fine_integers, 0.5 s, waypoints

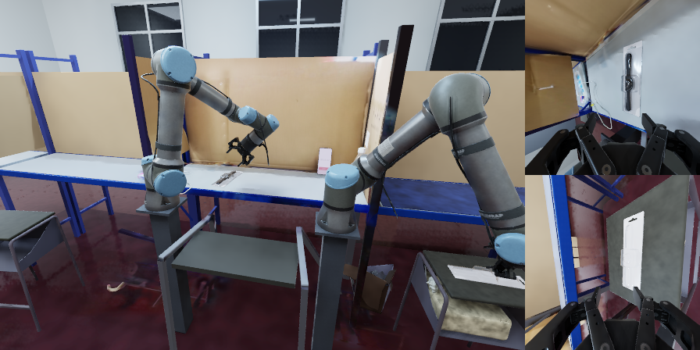R -9 -926 131, 75 -3 -66, -66 2 -75, 65. L 313 147 330, 12 71 -70, -11 -69 -72, 87. Camera -900 -278 731, 91 20 -36, 21 -98 0
-867,-92580,13135,-16932,17509,-7965,6512,31350,14723,32968,-23373,1817,-843,8747

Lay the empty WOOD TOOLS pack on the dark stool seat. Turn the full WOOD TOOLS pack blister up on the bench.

-677,-92582,14511,-17217,17809,-7643,8760,31344,14724,32960,-23309,1807,-838,8734
